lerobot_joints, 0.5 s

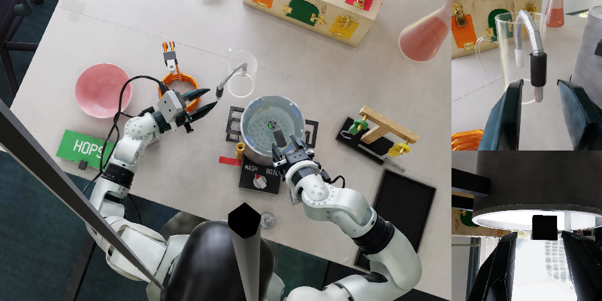R joints -66 -56 41 -30 -70 -52 44, 290 -19 152, 59 51 -63, -65 76 0, 35. L joints -10 40 3 2 -35 4 -39, 340 169 91, 78 -62 -8, -62 -78 0, 29. Camera 87 24 936, 18 7 -98, 38 -92 0
{"right_j1.pos": -66.4, "right_j2.pos": -55.8, "right_j3.pos": 40.6, "right_j4.pos": -30.2, "right_j5.pos": -69.6, "right_j6.pos": -51.7, "right_j7.pos": 44.2, "right_grip.pos": 42, "left_j1.pos": -10.5, "left_j2.pos": 39.8, "left_j3.pos": 2.8, "left_j4.pos": 2.0, "left_j5.pos": -34.6, "left_j6.pos": 4.4, "left_j7.pos": -38.8, "left_grip.pos": 35}

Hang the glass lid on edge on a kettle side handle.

{"right_j1.pos": -66.3, "right_j2.pos": -55.7, "right_j3.pos": 41.0, "right_j4.pos": -30.2, "right_j5.pos": -70.1, "right_j6.pos": -52.1, "right_j7.pos": 43.4, "right_grip.pos": 0, "left_j1.pos": -10.5, "left_j2.pos": 39.8, "left_j3.pos": 2.8, "left_j4.pos": 2.0, "left_j5.pos": -34.6, "left_j6.pos": 4.4, "left_j7.pos": -38.8, "left_grip.pos": 36}
